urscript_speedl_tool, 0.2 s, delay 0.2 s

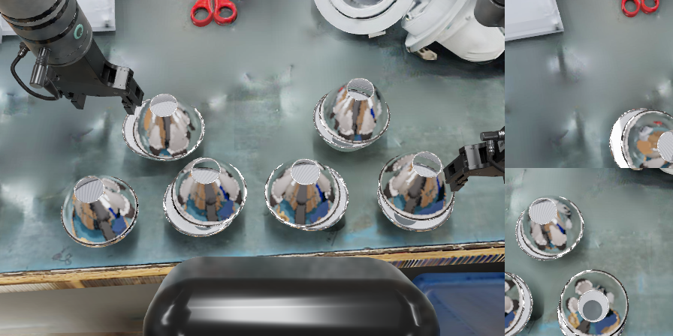R 234 569 300, -4 99 15, 100 3 8, 53. L -169 567 398, 4 98 20, 99 -1 -14, 54. Camera 731, -1 88 48, 100 1 0

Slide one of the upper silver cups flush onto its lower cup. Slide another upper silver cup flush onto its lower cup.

speedl(in_tool([0.011, -0.027, 0.007, 0.01, -0.08, 0.02]), a=5) # right
rq_move(45) # right
speedl(in_tool([0.002, 0.032, 0.008, 0.02, -0.09, -0.06]), a=5) # left
rq_move(44) # left
